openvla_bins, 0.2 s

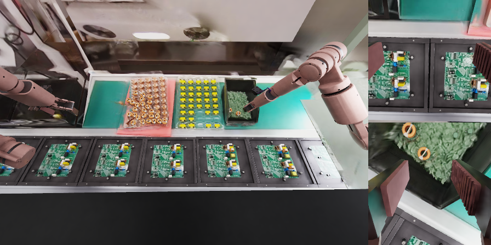R 298 -72 725, -7 18 98, 83 -53 16, 42. L -447 -35 601, 0 32 95, 100 0 1, 81. Base. Head 0 56. Camera 711, 0 -57 -82

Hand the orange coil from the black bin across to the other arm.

119 128 153 129 127 128 132 128 128 128 128 128 128 255 128 128 128 128 128
